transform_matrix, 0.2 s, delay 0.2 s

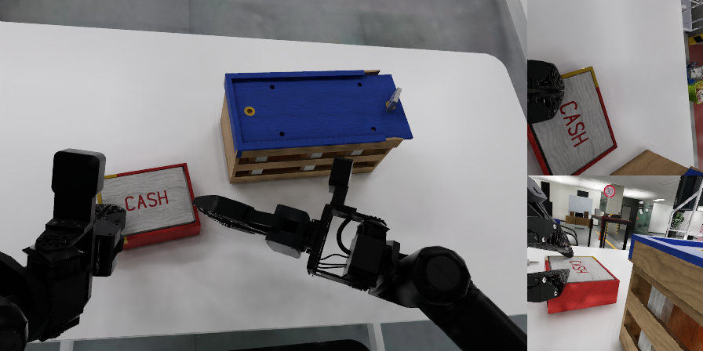R 415 162 86, 44 86 -27, 5 -33 -94, 22. L 423 301 60, 64 -12 -76, -19 -98 0, 0. Camera 151 209 735, 43 -20 -88, -10 -98 17
right matrix: 0.897 0.054 0.439 0.415 -0.399 -0.329 0.856 0.162 0.191 -0.943 -0.273 0.086; gripper: 0.022
left matrix: 0.748 -0.189 0.636 0.423 -0.144 -0.982 -0.122 0.301 0.648 0.000 -0.762 0.060; gripper: 0.000

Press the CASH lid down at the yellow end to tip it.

right matrix: 0.897 0.055 0.439 0.423 -0.398 -0.330 0.856 0.177 0.192 -0.942 -0.274 0.080
left matrix: 0.748 -0.187 0.636 0.423 -0.143 -0.982 -0.121 0.303 0.648 -0.001 -0.762 0.052
